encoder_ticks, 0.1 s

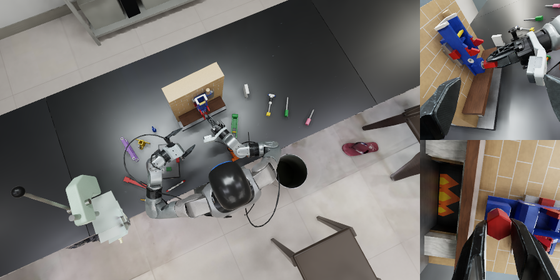R joints -31 -38 59 -28 -68 50 16, 345 -53 118, 95 32 -4, -2 17 99, 21. L joints -25 62 3 -27 -42 20 -55, 270 69 197, 32 -92 -21, -89 -21 -41, 81. Camera 17 69 1189, 20 -8 -98, -41 -91 -1
1700,1611,2721,1734,1271,2621,2230,21,1765,2757,2084,1739,1568,2271,1428,81

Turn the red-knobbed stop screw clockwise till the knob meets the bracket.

1787,1676,2600,1739,1495,2529,2019,16,1765,2757,2084,1739,1568,2271,1428,82
